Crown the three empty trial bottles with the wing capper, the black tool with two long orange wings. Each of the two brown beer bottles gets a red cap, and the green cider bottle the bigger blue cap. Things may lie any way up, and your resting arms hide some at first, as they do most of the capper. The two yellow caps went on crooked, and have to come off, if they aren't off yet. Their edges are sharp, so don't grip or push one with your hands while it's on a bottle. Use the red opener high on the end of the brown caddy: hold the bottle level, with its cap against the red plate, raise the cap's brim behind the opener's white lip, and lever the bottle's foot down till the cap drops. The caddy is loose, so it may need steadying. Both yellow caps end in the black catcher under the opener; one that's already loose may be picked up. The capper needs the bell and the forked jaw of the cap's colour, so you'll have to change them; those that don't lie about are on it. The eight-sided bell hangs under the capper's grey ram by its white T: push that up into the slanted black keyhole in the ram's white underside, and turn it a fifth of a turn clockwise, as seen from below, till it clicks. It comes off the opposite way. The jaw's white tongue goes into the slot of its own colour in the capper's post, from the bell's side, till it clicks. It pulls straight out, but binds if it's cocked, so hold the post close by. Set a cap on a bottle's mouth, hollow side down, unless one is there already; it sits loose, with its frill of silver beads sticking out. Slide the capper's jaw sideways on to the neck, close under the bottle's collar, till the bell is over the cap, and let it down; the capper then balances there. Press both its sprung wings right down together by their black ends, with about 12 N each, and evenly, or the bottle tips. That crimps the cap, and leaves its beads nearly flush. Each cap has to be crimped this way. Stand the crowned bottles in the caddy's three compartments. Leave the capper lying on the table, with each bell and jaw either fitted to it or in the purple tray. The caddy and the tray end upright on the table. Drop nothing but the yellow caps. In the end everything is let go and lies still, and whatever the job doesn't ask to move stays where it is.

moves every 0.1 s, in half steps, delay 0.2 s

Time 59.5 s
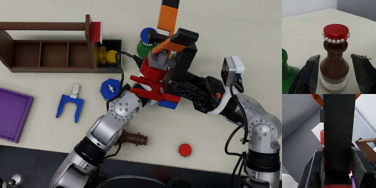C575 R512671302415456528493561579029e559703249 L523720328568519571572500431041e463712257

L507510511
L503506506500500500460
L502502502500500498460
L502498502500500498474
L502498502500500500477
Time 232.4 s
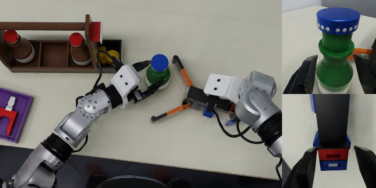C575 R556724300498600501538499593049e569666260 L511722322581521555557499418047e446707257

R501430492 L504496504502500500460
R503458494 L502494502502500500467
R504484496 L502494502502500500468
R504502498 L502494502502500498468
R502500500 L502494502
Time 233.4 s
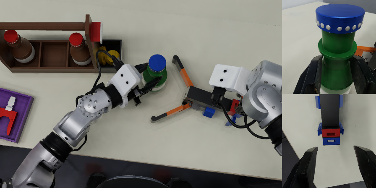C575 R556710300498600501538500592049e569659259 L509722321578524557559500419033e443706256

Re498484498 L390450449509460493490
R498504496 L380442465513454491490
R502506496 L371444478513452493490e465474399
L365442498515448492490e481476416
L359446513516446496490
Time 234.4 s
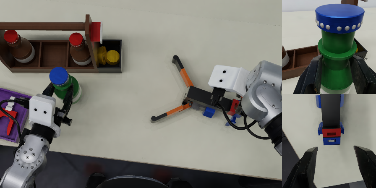C575 R556711300498600501538500593049e568657259 L455714313523522595597500477033e428699225

Re498490498 L469490515504490500490
Re498490498 L486492501
L492486503
R502504498 L492486503
L494486501
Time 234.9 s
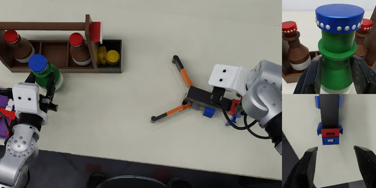C575 R556710300498600501538499593049e568656259 L446713319511522597599500489033e428700228

L494486501
L496490500
L500494500
L502496500
hold
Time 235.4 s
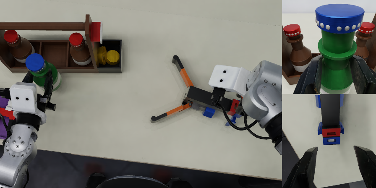C575 R556711300498600501538500593049e568656259 L445712319510520597599500490033e428700228

hold
hold
hold
L500504522
L501506544
L499510562
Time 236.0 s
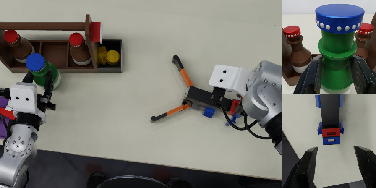C575 R556711300498600501538500593049e568656259 L445711320510520598599500489033e428700229

L499520566492498503490
L499520568492498503490
L499520568492498503490
L496520543494500503490
L498516518
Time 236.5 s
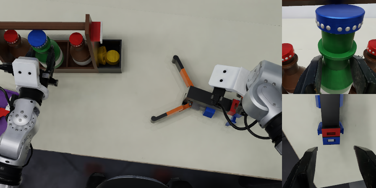C575 R556711300498600501538500593049e568656259 L445710334510519598599500490032e430701241

L500536504
L502554504
L502554504
L502540502
L504516502
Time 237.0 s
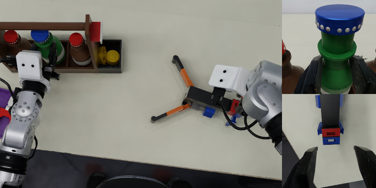C575 R556710300498600501538500593049e568656259 L445717337510521597599500490032e433703245

L504506504
L504504504
L506504501
L508504501
L508504501
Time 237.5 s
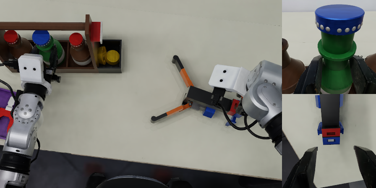C575 R556710300498600501538500593049e568656259 L444720337510520597599500490032e434704245

L506504501
L506504501
L502502502
L502502500
hold
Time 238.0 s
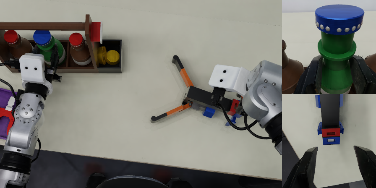C575 R556710300498600501538500593049e568656259 L445720338510520597599501490032e434704245

hold
L500502500498500500514
L500502500498500500513
L500502498498500500510
L498506496
L498506498
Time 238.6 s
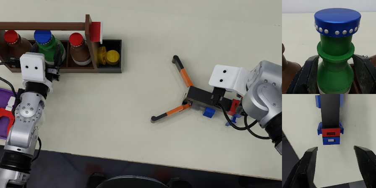C575 R556710300498600501538500593049e568656259 L446720338511520597599501489043e434704245

L496506498
L494498464
L491492431
L492474410
L497462414506500497500
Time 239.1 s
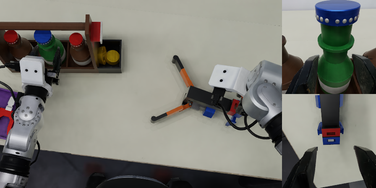C575 R556710300498600501538500593049e568656259 L445722334510523597599501489043e433704242

L500466448508500497500
L502470484508500497500
L498482502506498499500
L496494500
L496496500
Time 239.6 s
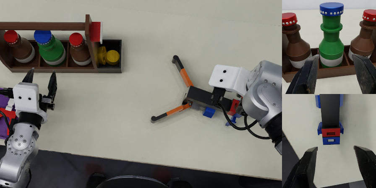C575 R556710300498600501538500593049e568656259 L444718321511521597599501489043e429701229

L496498500
hold
hold
hold
hold
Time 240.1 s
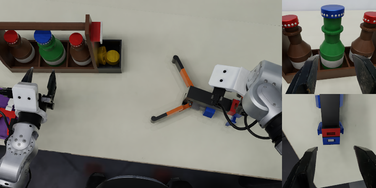C575 R556710300498600501538500593049e568656259 L444717321510521597599501489043e429701229

hold
hold
hold
hold
hold
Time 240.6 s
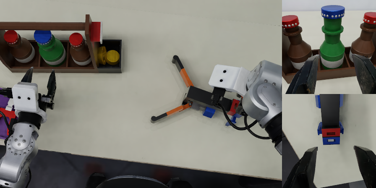C575 R556710300498600501538500593049e568656259 L444717321510521597599501489043e429701229

hold
hold
hold
hold
hold
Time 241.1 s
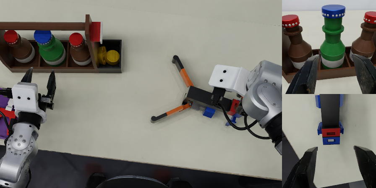C575 R556710300498600501538500593049e568656259 L444717321510521597599501490043e429701229

done
